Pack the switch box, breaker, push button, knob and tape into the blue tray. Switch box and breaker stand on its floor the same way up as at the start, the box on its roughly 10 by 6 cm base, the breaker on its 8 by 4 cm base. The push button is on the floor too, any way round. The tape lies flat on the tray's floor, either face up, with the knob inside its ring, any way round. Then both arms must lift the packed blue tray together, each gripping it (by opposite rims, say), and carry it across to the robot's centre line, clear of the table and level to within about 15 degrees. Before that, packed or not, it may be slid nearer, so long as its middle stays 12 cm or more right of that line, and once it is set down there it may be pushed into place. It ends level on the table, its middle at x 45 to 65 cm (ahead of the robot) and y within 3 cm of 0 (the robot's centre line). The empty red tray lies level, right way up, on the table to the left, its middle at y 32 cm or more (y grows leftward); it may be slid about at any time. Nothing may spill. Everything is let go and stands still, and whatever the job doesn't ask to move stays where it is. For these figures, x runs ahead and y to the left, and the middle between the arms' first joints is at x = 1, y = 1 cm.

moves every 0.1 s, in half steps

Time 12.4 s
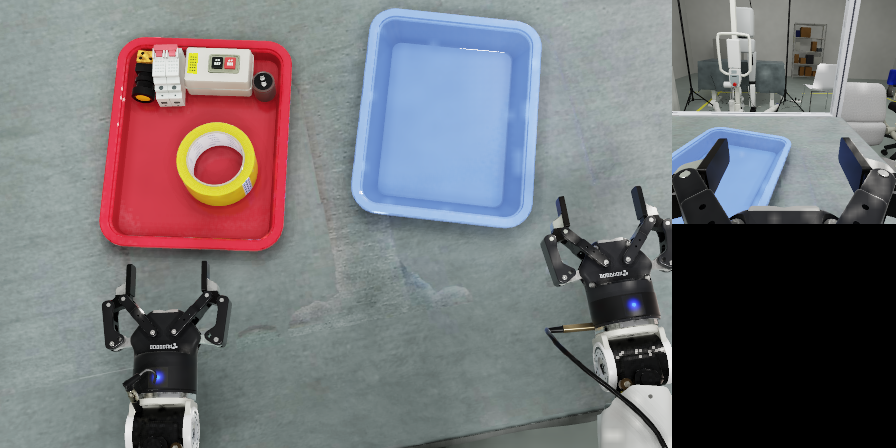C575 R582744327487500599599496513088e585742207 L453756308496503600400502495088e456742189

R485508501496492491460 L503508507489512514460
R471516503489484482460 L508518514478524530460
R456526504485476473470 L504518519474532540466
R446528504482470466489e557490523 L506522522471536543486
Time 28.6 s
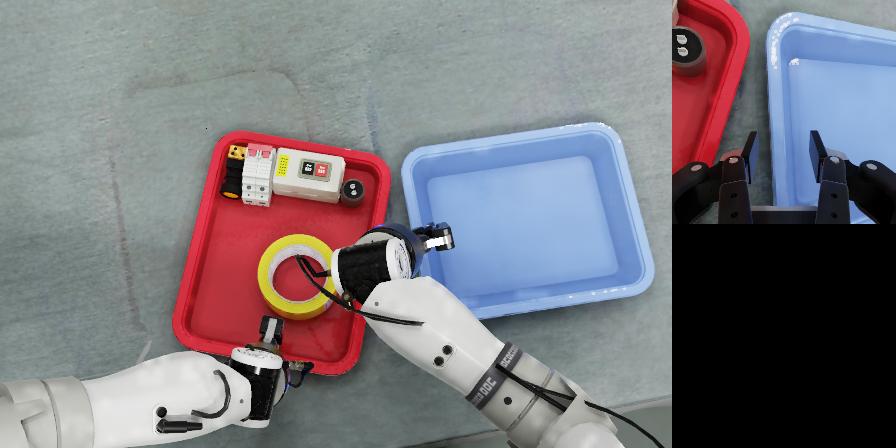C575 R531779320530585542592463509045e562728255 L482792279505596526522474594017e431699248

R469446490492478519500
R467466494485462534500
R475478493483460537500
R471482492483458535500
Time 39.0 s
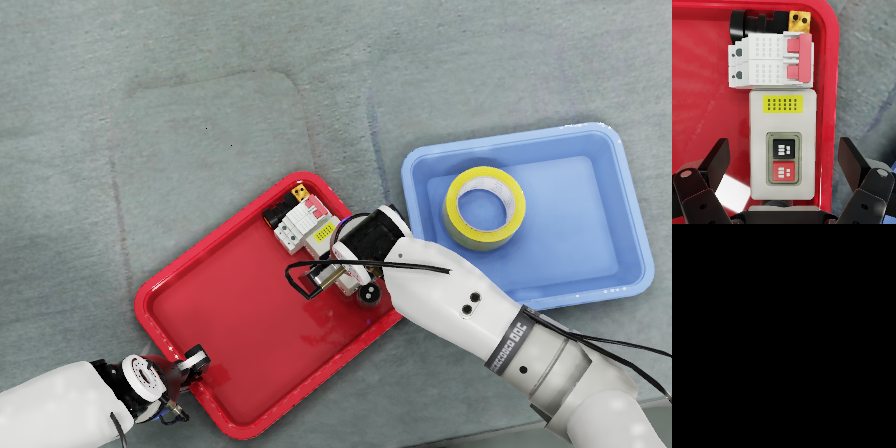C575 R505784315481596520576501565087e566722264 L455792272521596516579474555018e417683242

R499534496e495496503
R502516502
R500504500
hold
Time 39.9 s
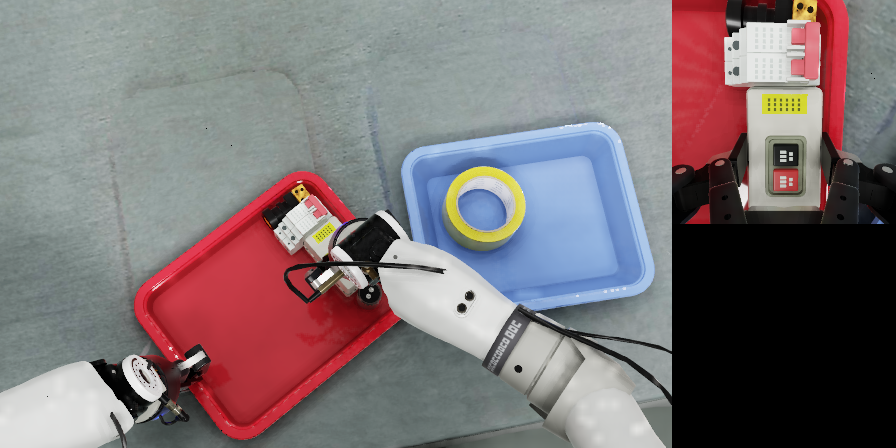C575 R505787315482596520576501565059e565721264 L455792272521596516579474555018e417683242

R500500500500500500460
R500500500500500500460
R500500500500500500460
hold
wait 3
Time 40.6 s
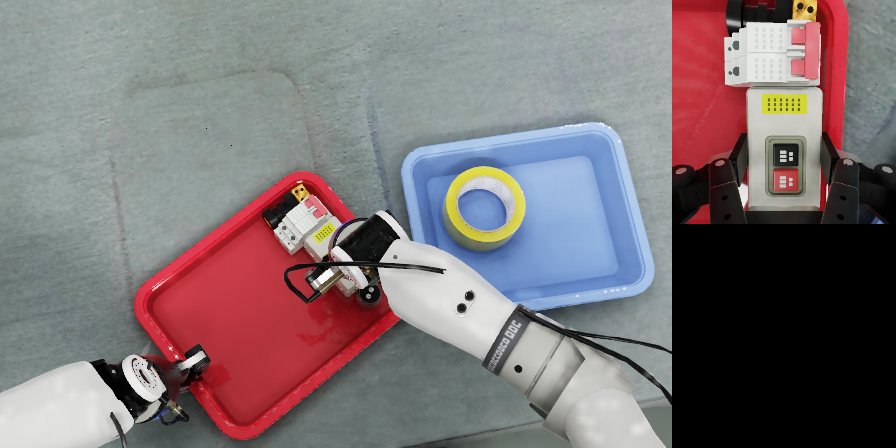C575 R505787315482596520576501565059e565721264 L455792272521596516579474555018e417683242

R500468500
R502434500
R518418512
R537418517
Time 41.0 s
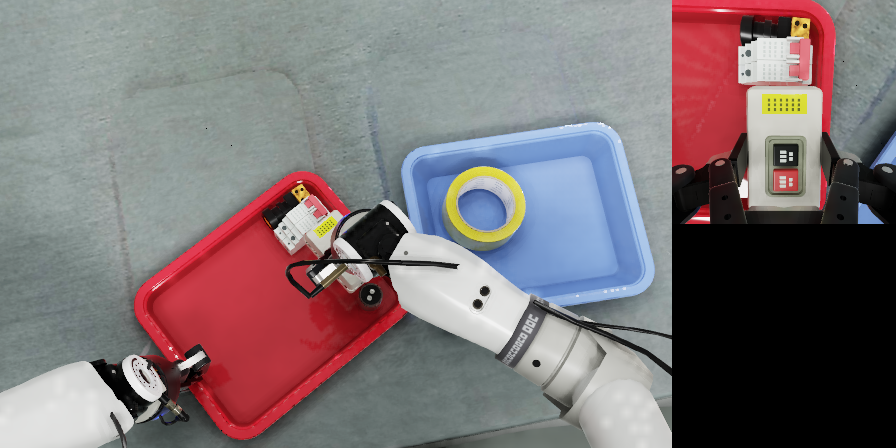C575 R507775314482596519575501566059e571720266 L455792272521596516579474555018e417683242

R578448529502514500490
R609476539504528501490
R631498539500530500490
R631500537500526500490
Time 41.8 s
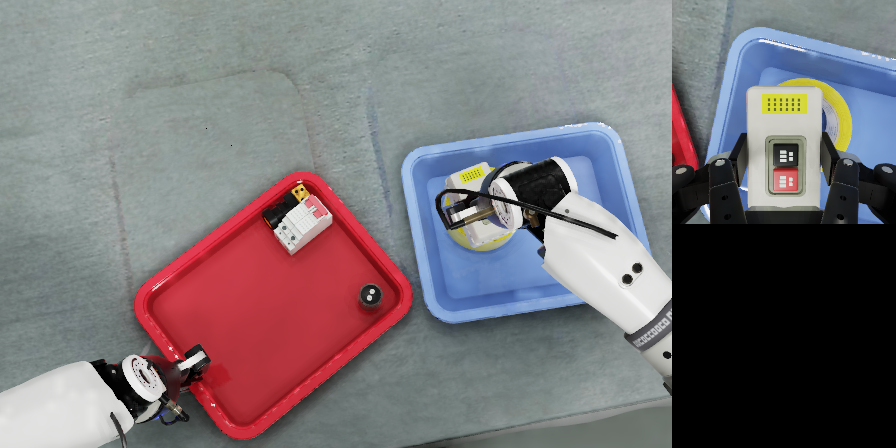C575 R554770329488596526593502536059e600716265 L455792272521596516579474555018e417683242

R635500538500526498490
R633500538500526498490
R610510531500524498490
R587520523500520500490
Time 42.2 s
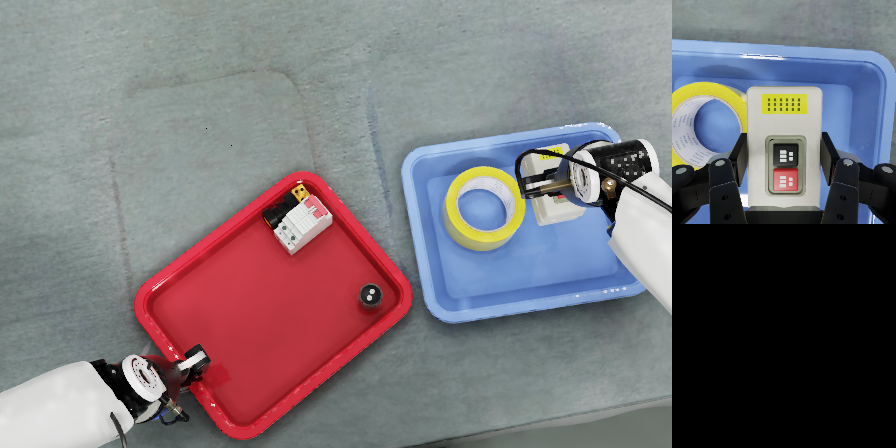C575 R578772336494596527598501519059e608713263 L455792272521596516579474555018e417683242

R554542514500510500490
R535558509
R510558500
R502550498
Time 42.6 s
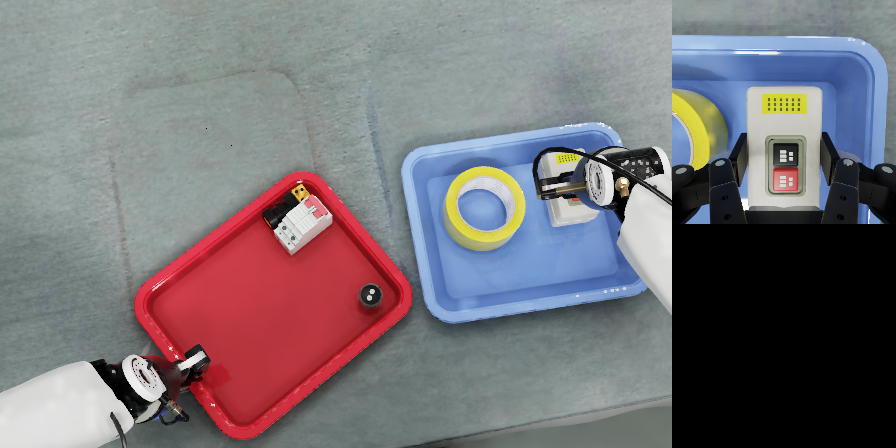C575 R584782338495596528599501516059e607715262 L455792272521596516579474555018e417683242

R498538498
R498528498
R500514500
hold
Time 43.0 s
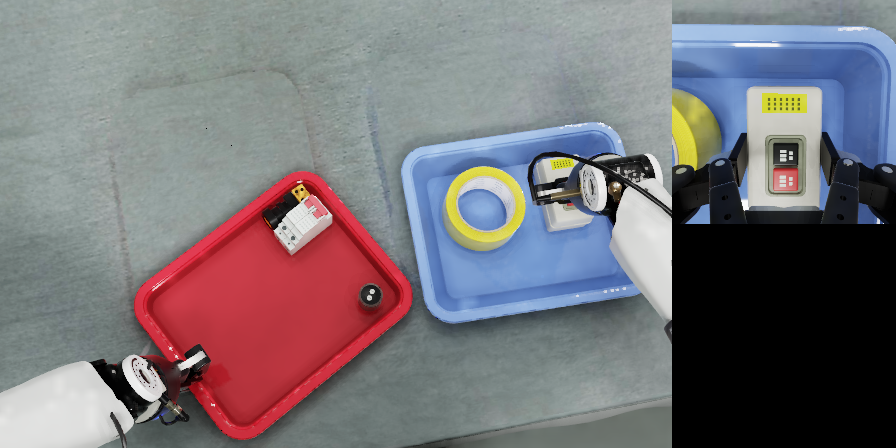C575 R584787338495596528599501516059e604716263 L455792272521596516579474555018e417683242

hold
hold
R500502500500500500519
R500502500500500500519
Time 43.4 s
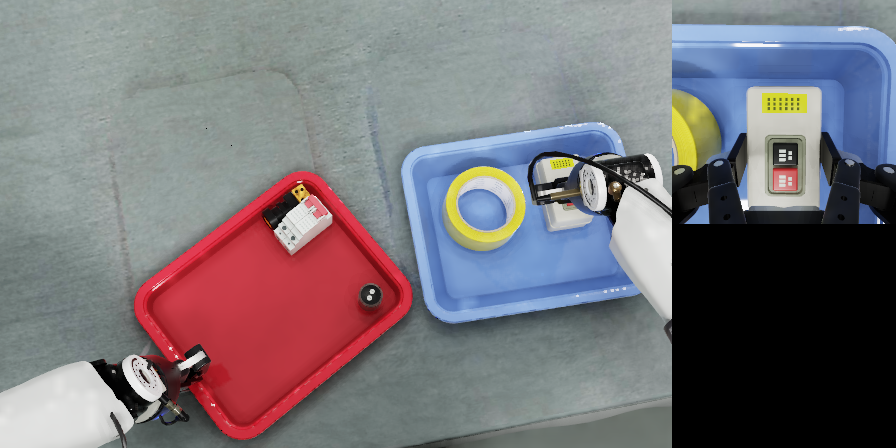C575 R584787338495596528599501516067e604716263 L455792272521596516579474555018e417683242

R500500498498500500516
hold
hold
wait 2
R500468500
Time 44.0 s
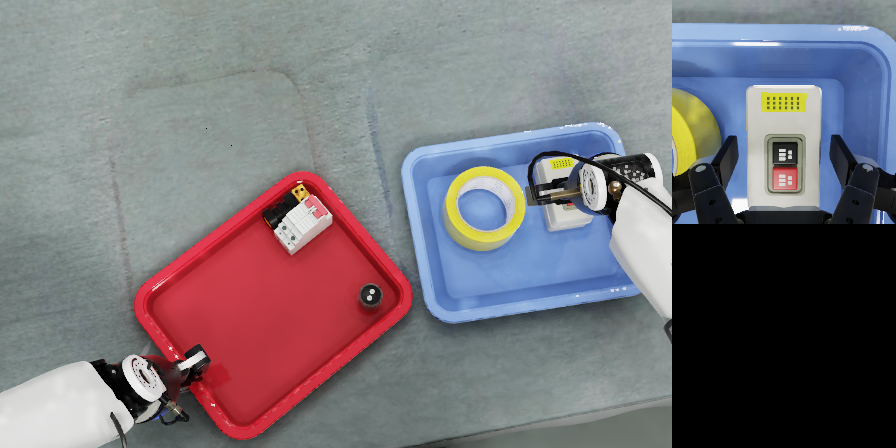C575 R584786338495596527599501517076e605716263 L455792272521596516579474555018e417683242

R500436500
R491422496
R478422486502496500500
R443454459498480498500
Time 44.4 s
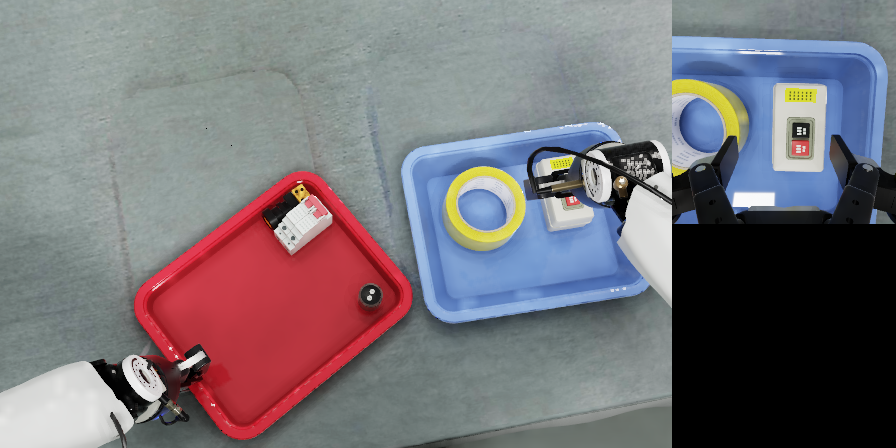C575 R579772335494596526598501520076e609713262 L455792272521596516579474555018e417683242

R416482439494470497500
R400500426491466496500
R396498427493466497500
R394498427492466498500
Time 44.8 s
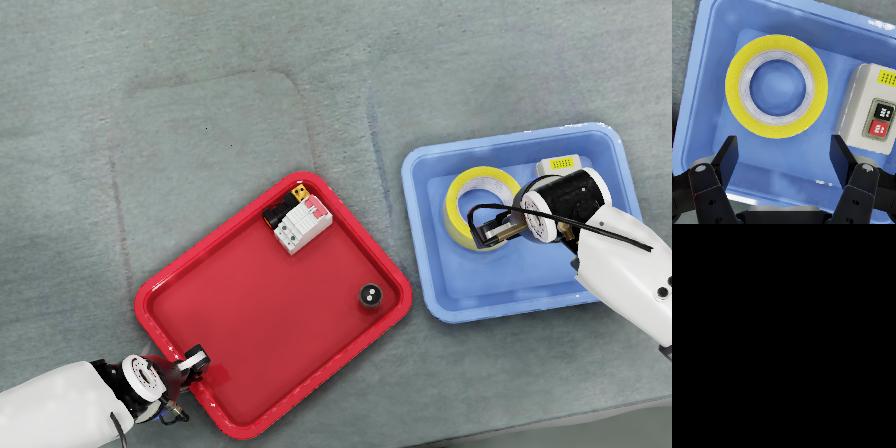C575 R559771320491598519590500543076e607716262 L455792272521596516579474555018e417683242

R394498427492466498500
R399496432494470497500
R405496435494472497500
R429496454494478499500e473488525
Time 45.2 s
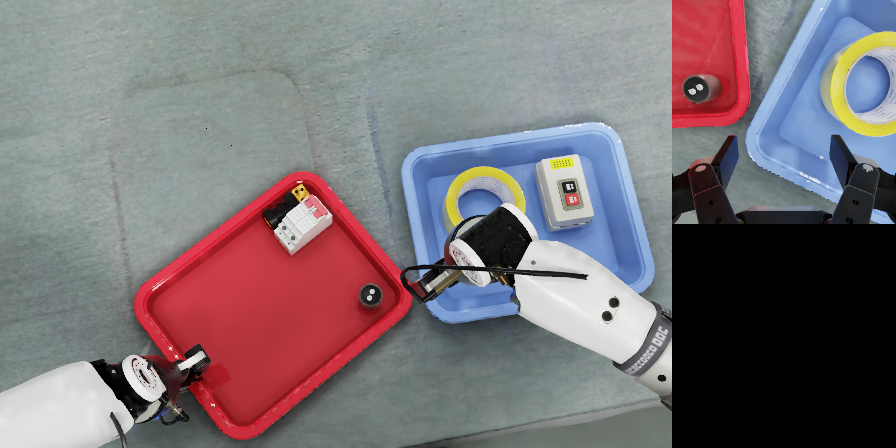C575 R539771305490599511579501562076e599718263 L455792272521596516579474555018e417683242

R453496471498486502500e485480526
R485494495502494498500
hold
hold
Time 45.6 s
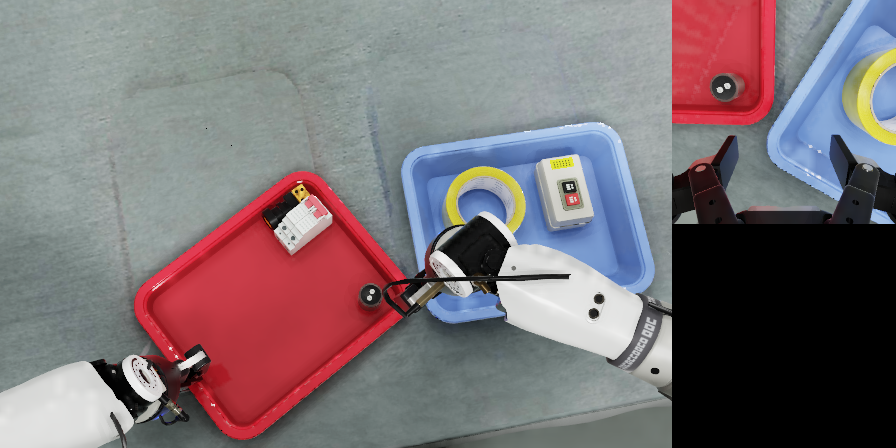C575 R535770303490599511576501565076e597716266 L455792272521596516579474555018e417683242

hold
hold
R474512495500500500486
R449524490500500500486
R428532484500500502491
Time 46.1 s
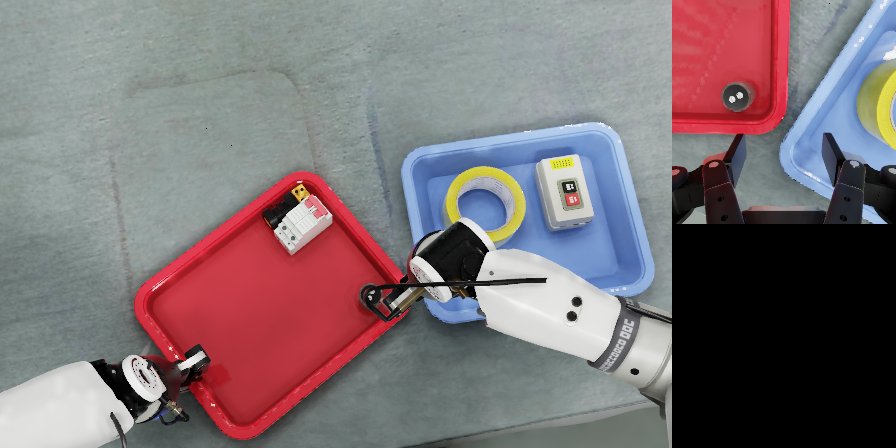C575 R529773302490599511576501565064e591717267 L455792272521596516579474555018e417683242

R419536485e431506511
R432538485e441502509
R451534493
R473536493
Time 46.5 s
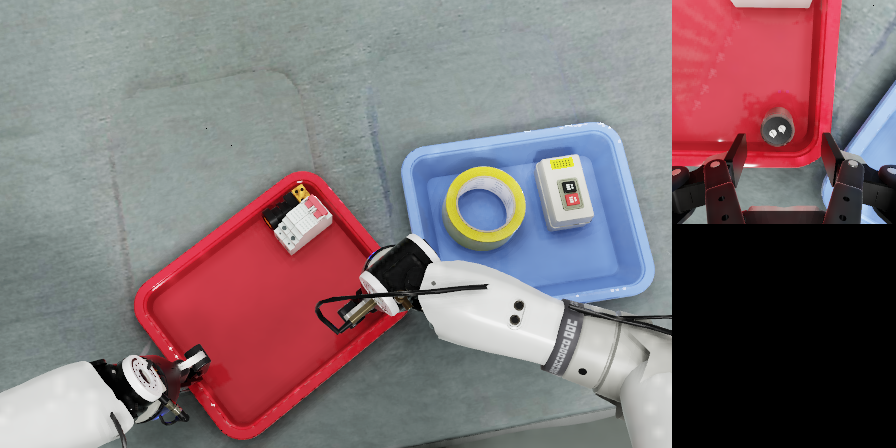C575 R517781300490599511576501565064e581719267 L455792272521596516579474555018e417683242

R487538493
R496538497
R498534498
R501518496
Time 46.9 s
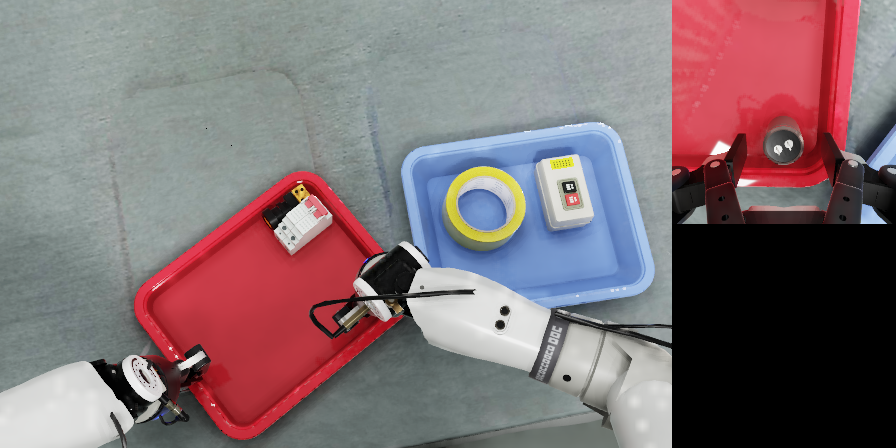C575 R516788300490599511576501565064e578721265 L455792272521596516579474555018e417683242

R501506496
hold
hold
R498500500498498500460
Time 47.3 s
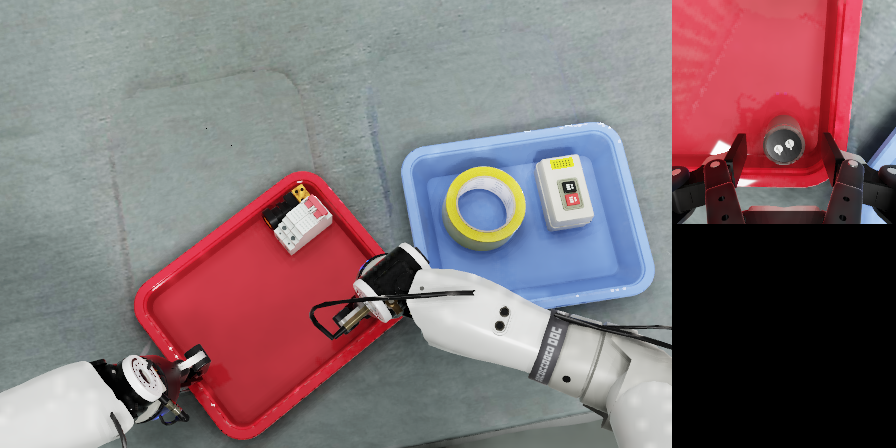C575 R516788299490599510576501565057e578721265 L455792272521596516579474555018e417683242

R498500500498498500460
R500500500500500500460
R500500500500500500468
R500500500500500500468
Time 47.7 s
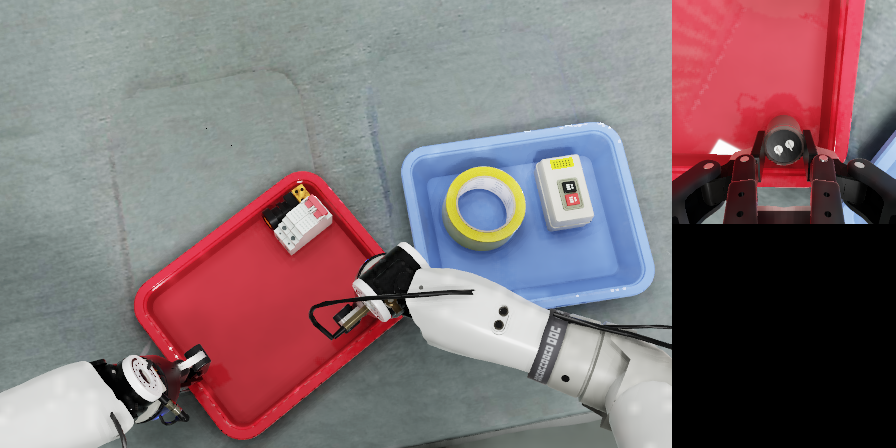C575 R516788299490599510576501565033e578721265 L455792272521596516579474555018e417683242

R500500500500500500468
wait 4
R502468500
R502436502
R522426525
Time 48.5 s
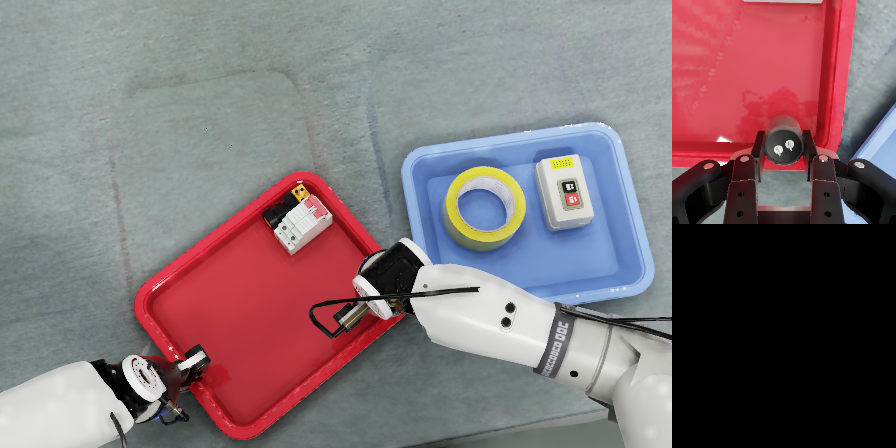C575 R516780299490599509576502565033e580719267 L455792272521596516579474555018e417683242

R542428538
R572452561 L500500500500504500490
R591470577 L498500500500506500490
R606482583e564456518 L498500502500512500490
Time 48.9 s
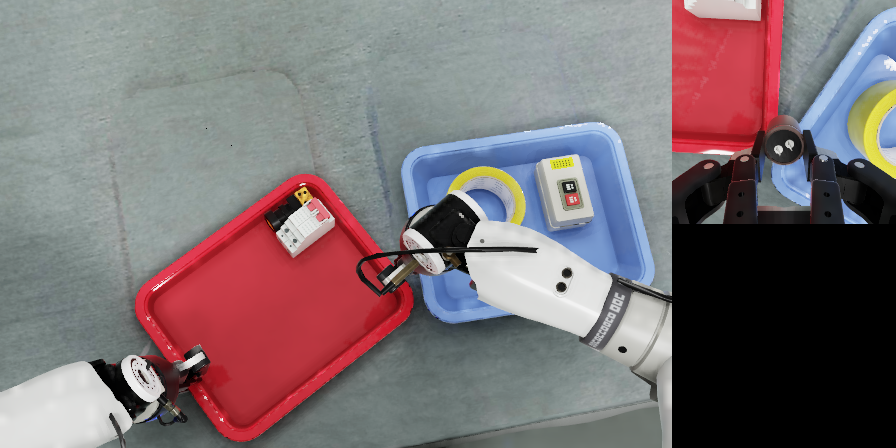C575 R531772311489599509575502566033e591712271 L455792272522596515581474552018e417683242

R604482585e556454517 L497500504500518500490
R602484583 L499500506500522500490
R597486578 L499498506502524500490
R574510559 L499498506502524500490
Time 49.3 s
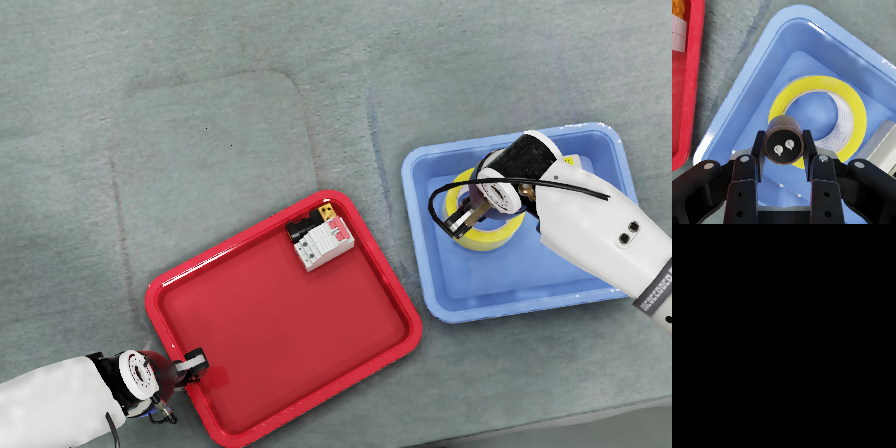C575 R550770327490599510575501566033e598706274 L454792272524596511588474539018e418682244

R551530542 L498500508500524500490
R525552517 L500500510500524500490
R507564503 L502498509500524500490
R499562496 L502498509500524500490
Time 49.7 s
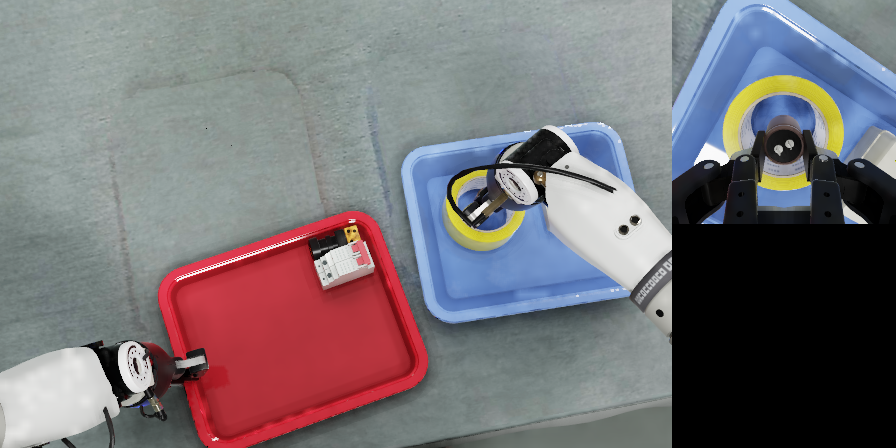C575 R556781331490599511576501565033e596707273 L454792273526596507594473523018e420681246

R498550498 L504500509500522500490
R498536498 L504500509502520500490
R498528498 L505498507502518500490
R498514498 L503498507500512500490
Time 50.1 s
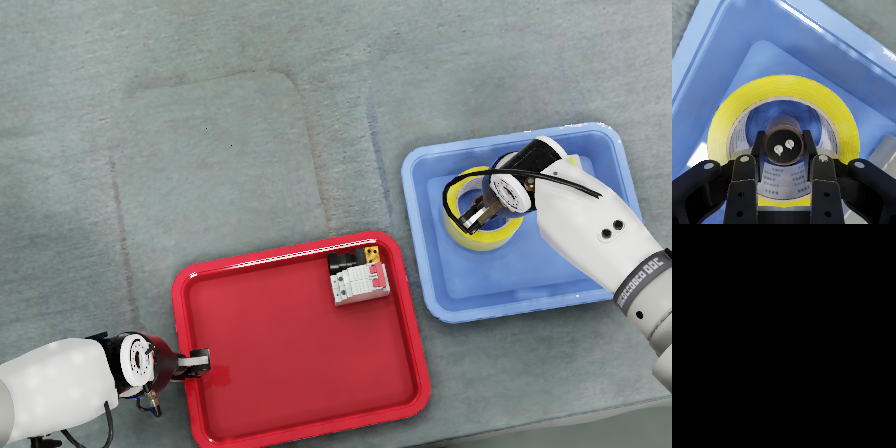C575 R556787331490599510576501565033e592709273 L455792275526596504596473511018e422680248

R498504498 L503500507500508500490
L504500503
hold
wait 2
R498500500500500500514
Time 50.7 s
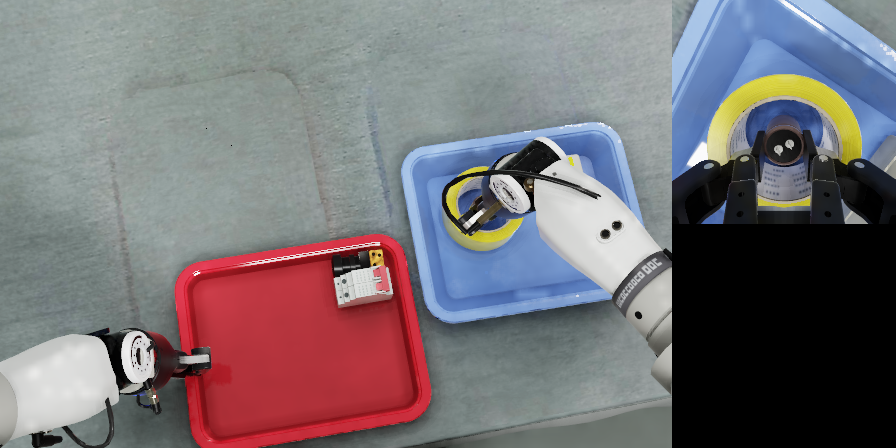C575 R555788331490599510576501565033e592710273 L455792275526596503596473509018e423680249

R498500500500500500510
R500500500500500500507
hold
hold
hold
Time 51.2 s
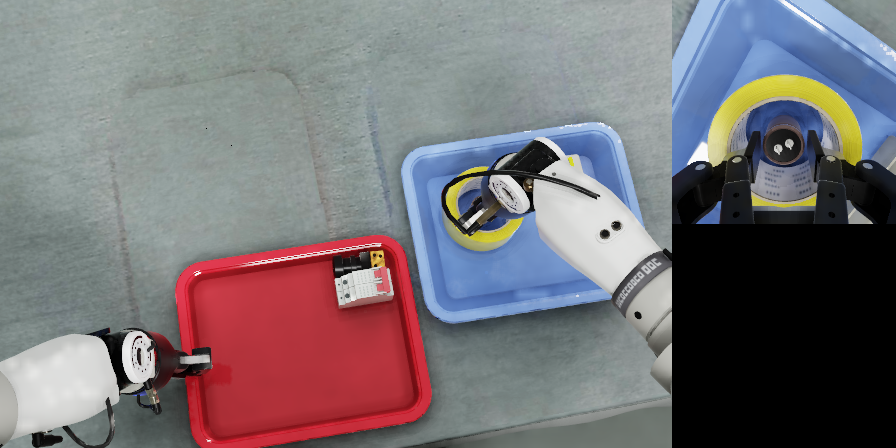C575 R555788331490599510576501565041e593709273 L455792275526596503596473508018e423680249

R500470500
R500438500
R494420499502498500500
R487420491
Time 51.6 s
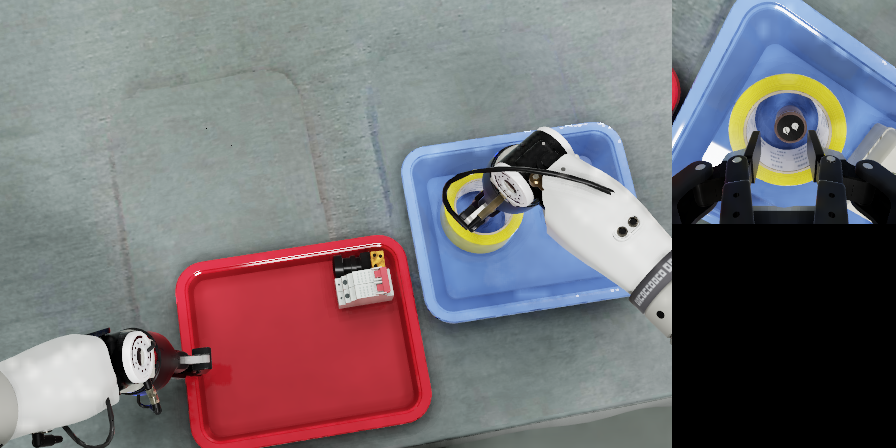C575 R554776329490599509575501566041e597706274 L455792275526596503596473508018e423680249

R474448479500472498500
R465476469499446494500
R455492457498438491500
R442494450498436491500
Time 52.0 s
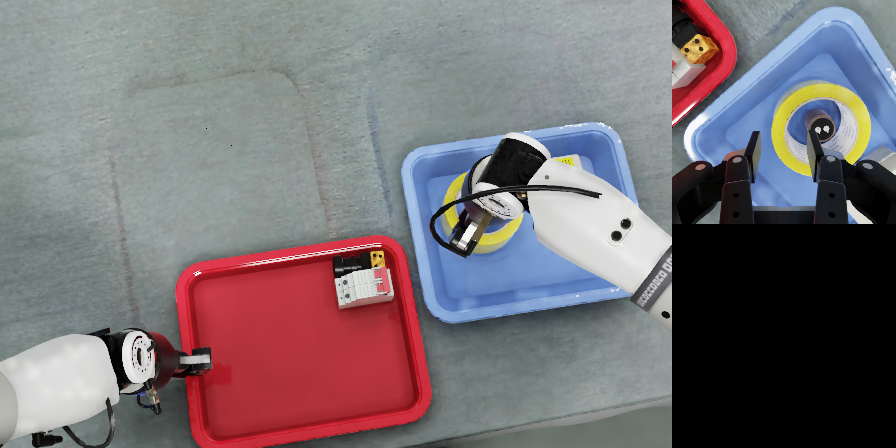C575 R546771321492600504546500589041e597704275 L455792275526596503596473508018e423680249

R437496447498436491500
R437494447498436491500
R442494450497438493500
R444496453499442494500
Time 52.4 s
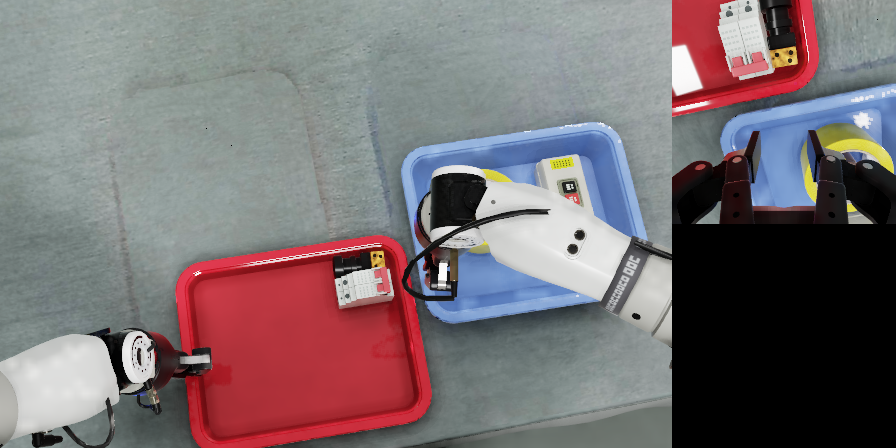C575 R534770310498600500500500600041e590703278 L455792275526596503596473508018e423680249

R460496466499458494500
R472496476498472498500e479474516
R487498491500488500500e491476515
R497496504
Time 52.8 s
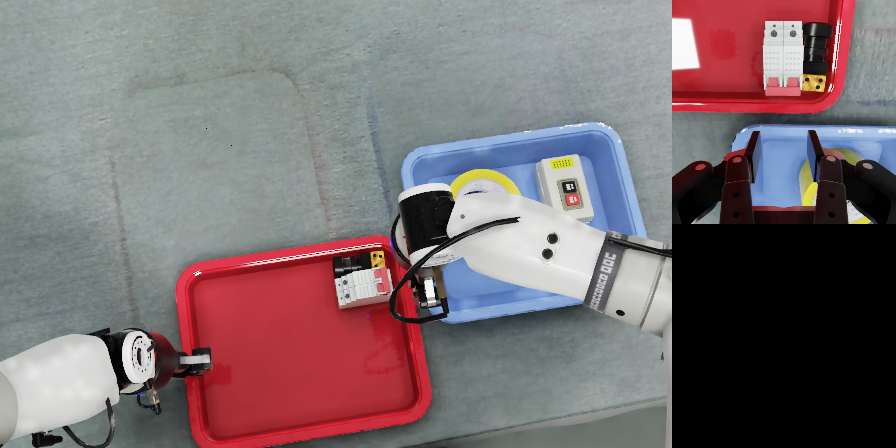C575 R529770305500600499483501599041e586700280 L455792275526596503596473508018e423680249

hold
hold
R472510495500500500527
R445522489500500500527
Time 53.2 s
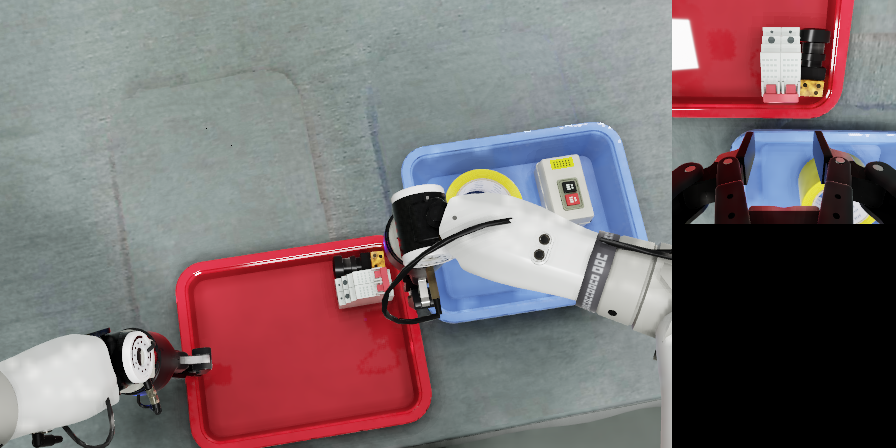C575 R526771305500600499484501599058e583701280 L455792275526596503596473508018e423680249

R434532483500498500517
R438538482
R460542486e450508495
R477544492e466506496
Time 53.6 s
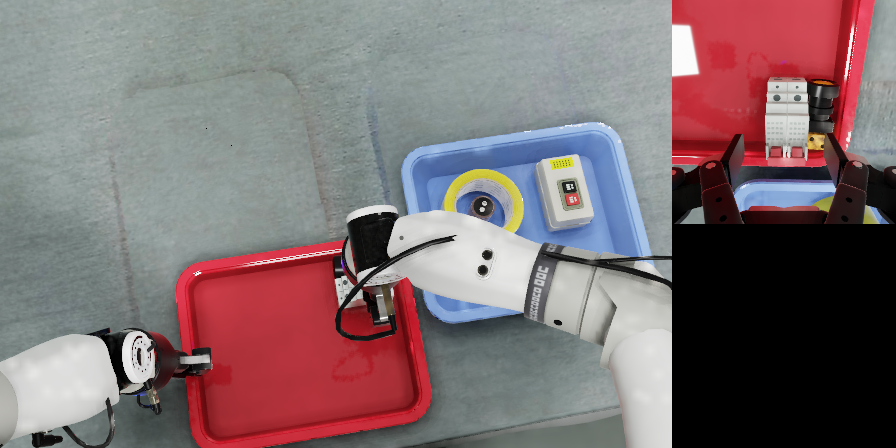C575 R516780302500600499483501599067e572704279 L455792275526596503596473508018e423680249

R496536501
R498532498
R500520498
R500508498
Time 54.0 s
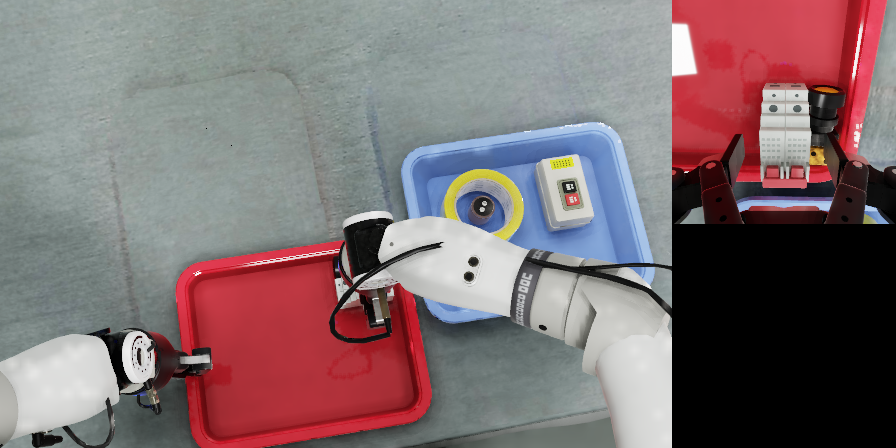C575 R515785302500600499483501599067e569705277 L455792275526596503596473508018e423680249

hold
hold
hold
R500502498500500500460
R500500500500500500460
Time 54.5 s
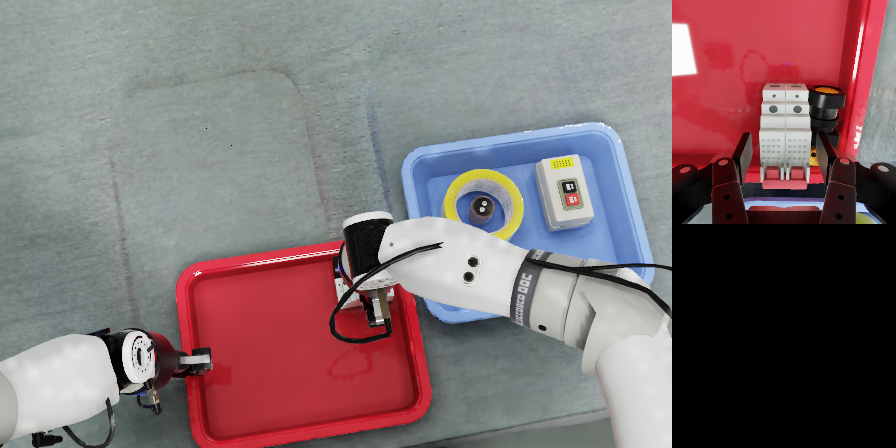C575 R515785302500600499483501599047e569705277 L455792275526596503596473508018e423680249

R500500500500500500460
R500500500500500500462
R500500500500500500462
R500500500500500500462
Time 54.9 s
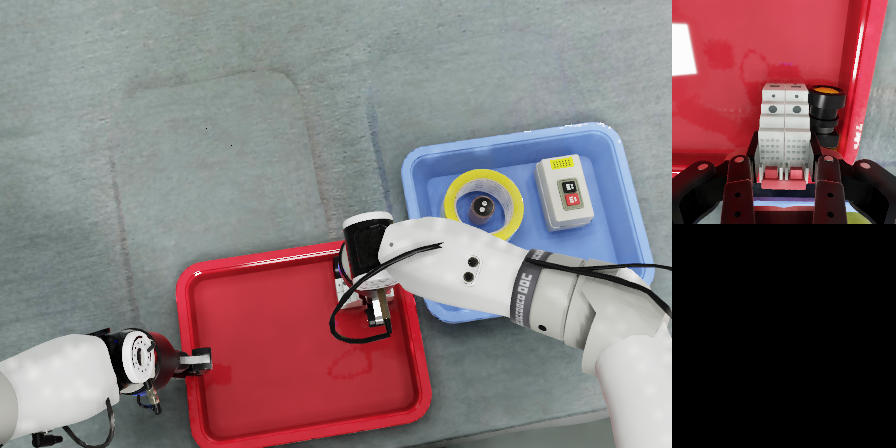C575 R515785302500600499483501599039e570705278 L455792275526596503596473508018e423680249

R502466500
R504434501
R530424514
R558434517
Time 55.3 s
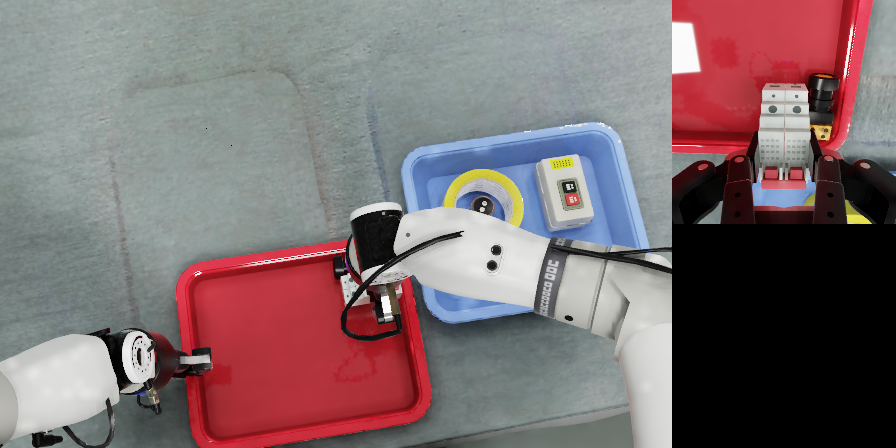C575 R519774302500600498482502598039e577701280 L455792275526596503596473508018e423680249

R597462525
R619484527
R634496526
R634498524
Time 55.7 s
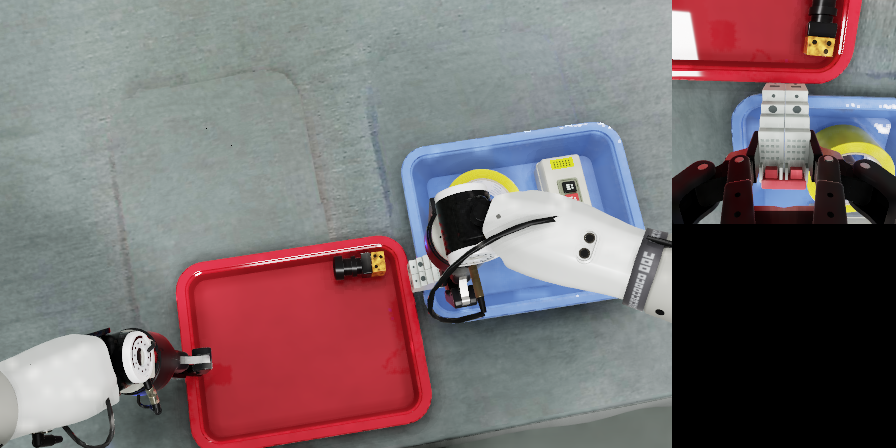C575 R543770306500600499482501598039e597696279 L455792275526596503596473508018e423680249

R634498524500504500490e594464479
R632498523e586460476
R636494526
R634496524502504498490
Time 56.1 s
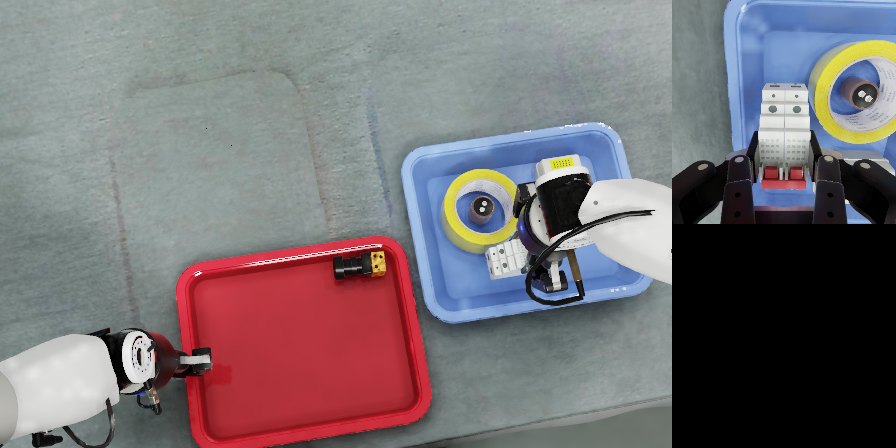C575 R569771311499600499483501598039e614689274 L455792275526596503596473508018e423680249

R624502522502506498490
R612504519
R582518520
R556536517
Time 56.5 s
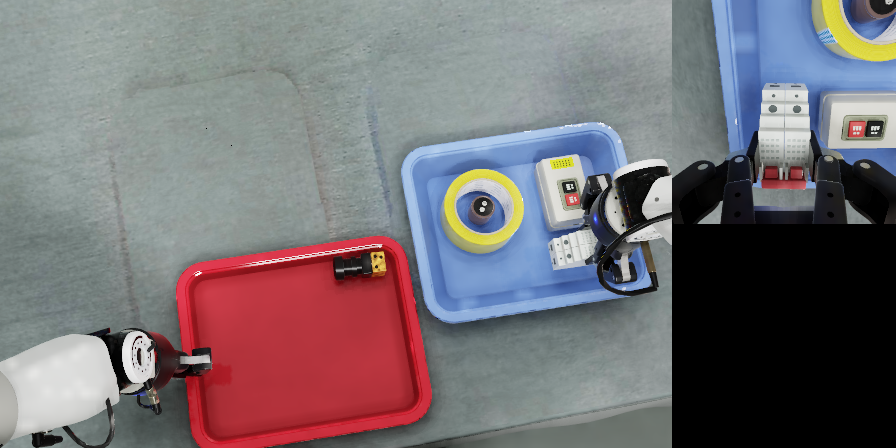C575 R589774314499600500485500599039e620681272 L455792275526596503596473508018e423680249

R524548505e481508513
R508548500e473510515
R501532504
R499524504
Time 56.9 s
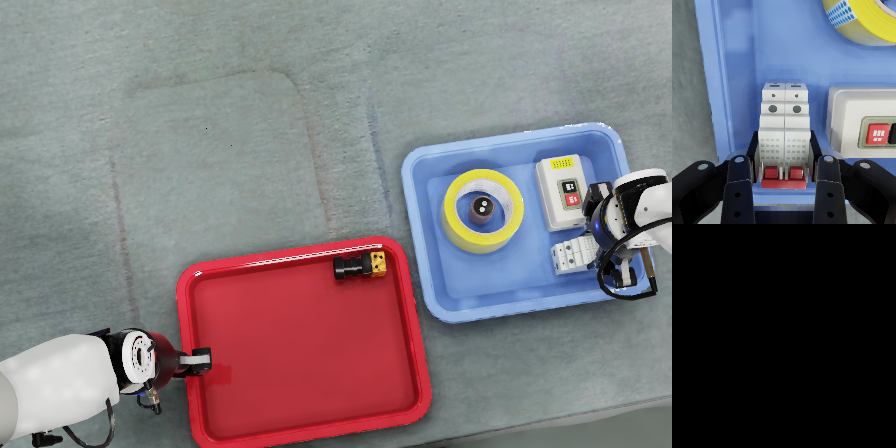C575 R591783314500600499485501599039e616683274 L455792275526596503596473508018e423680249

R500514500
R500504500e491496506
Re493492507
hold
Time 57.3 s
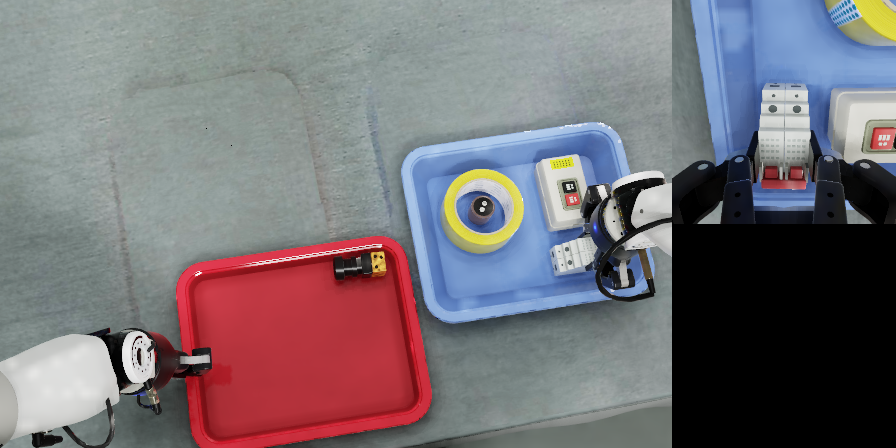C575 R591784314499600499485501599039e615683275 L455792275526596503596473508018e423680249

hold
hold
R500500502500500500514
R500500502500500500513
R500500500500500500511
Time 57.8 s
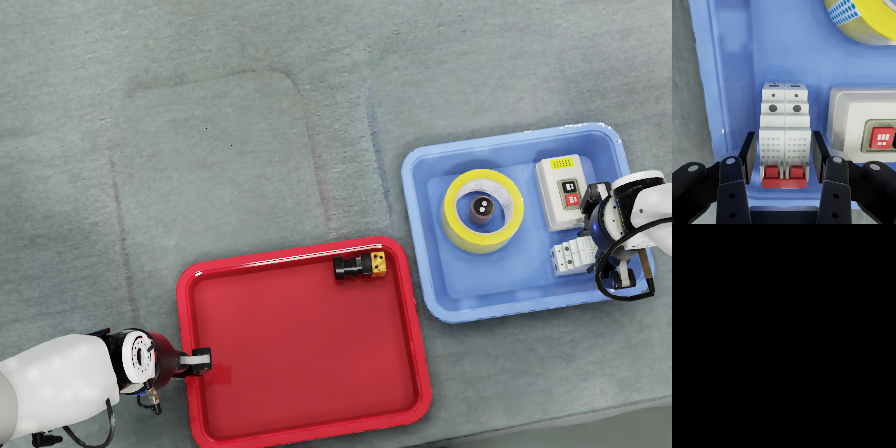C575 R591784314500600499485501599049e615683275 L455792275526596503596473508018e423680249

hold
hold
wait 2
R498468502
R496434501
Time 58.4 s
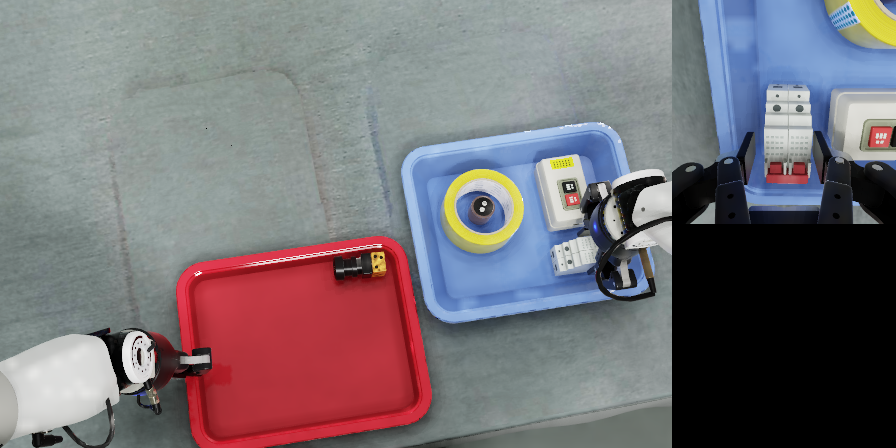C575 R591780313500600498485501599050e616681275 L455792275526596503596473508018e423680249

R481430504502512500500
R460444505504522503500
R433470501503542505500e483478513
R416488502505560505500e472496519
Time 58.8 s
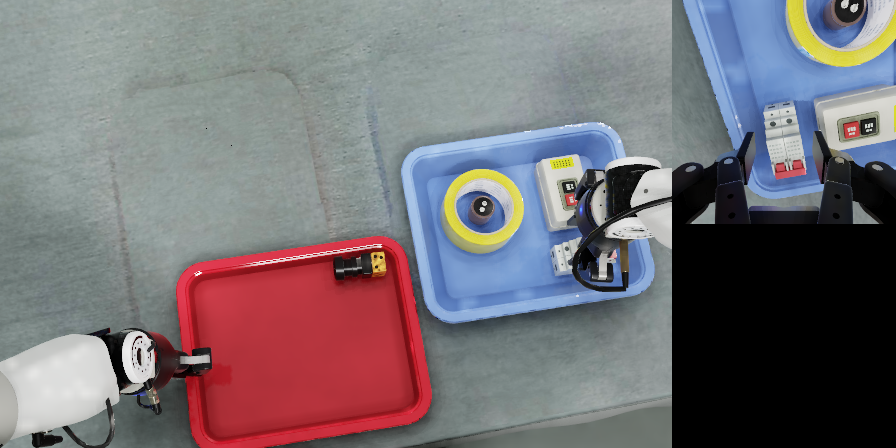C575 R580771314498600501511499599050e616676276 L455792275526596503596473508018e423680249

R405496498504562503500
R397498495503564507500
R393500494503562507500
R394500492503562507500
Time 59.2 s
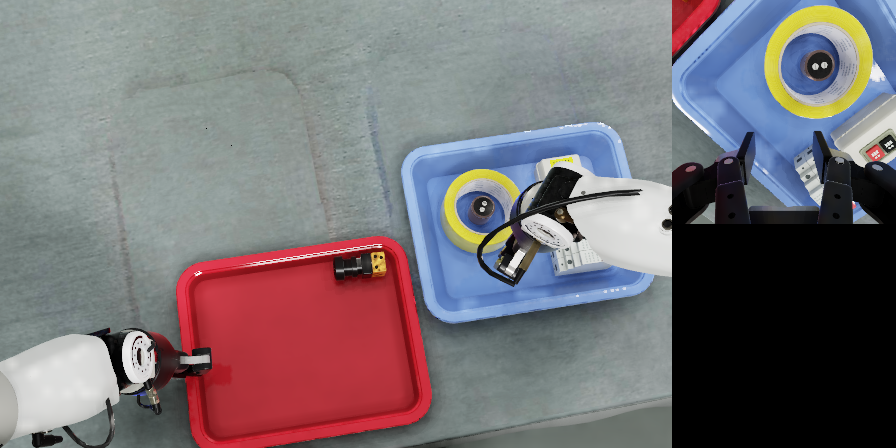C575 R560770314496600506558497581050e607680280 L455792275526596503596473508018e423680249

R392500491503562507500
R394502492501562506500e435554512
R392502491503562507500e427560506
R392504490503564507500
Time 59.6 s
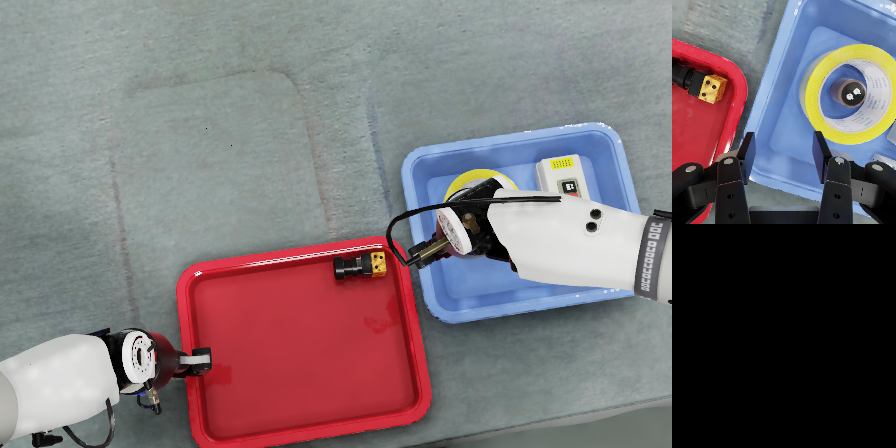C575 R539770314497599512590497543050e593689283 L455792275526596503596473508018e423680249

R400502491501556506500
R408502493501550506500
R436502494501534504500
R462492507504524499500e435440520
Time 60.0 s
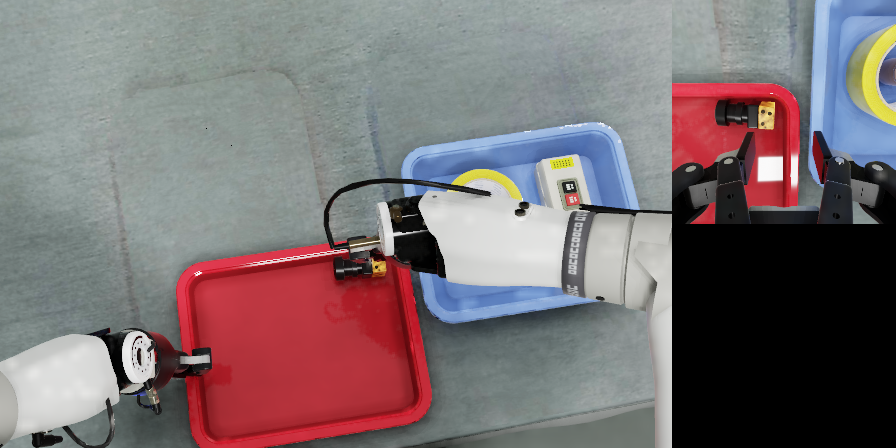C575 R523771312497599512599501513050e578689285 L455792275526596503596473508018e423680249

R482492509504512499500e464464509
R494494509
hold
hold
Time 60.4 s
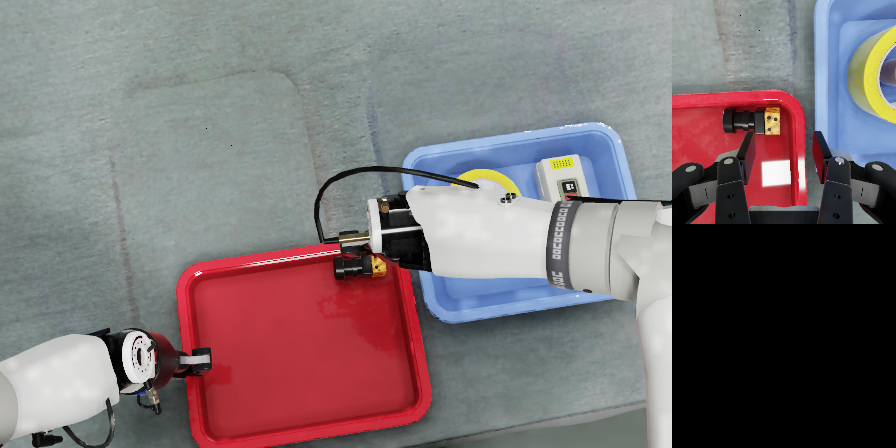C575 R522770313498599514599501510050e574685286 L455792275526596503596473508018e423680249

hold
hold
R474524495500500500538
R451548489500500500538
R450562482500498500525
